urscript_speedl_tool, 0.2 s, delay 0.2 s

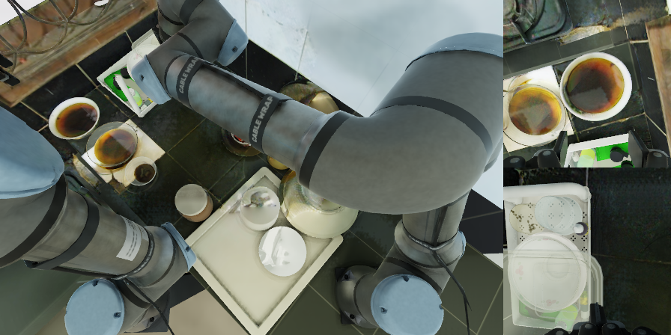R -222 541 548, -33 90 27, 71 43 -56, 2. L -586 471 434, 4 100 8, -52 -5 85, 59. Camera 761, 0 93 37, 100 0 0

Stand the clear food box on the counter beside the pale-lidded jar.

speedl(in_tool([-0.106, 0.153, 0.046, -0.18, -0.12, -0.43]), a=5) # right
rq_move(255) # right
speedl(in_tool([0.000, 0.000, 0.000, 0.00, 0.00, 0.00]), a=5) # left
rq_move(84) # left
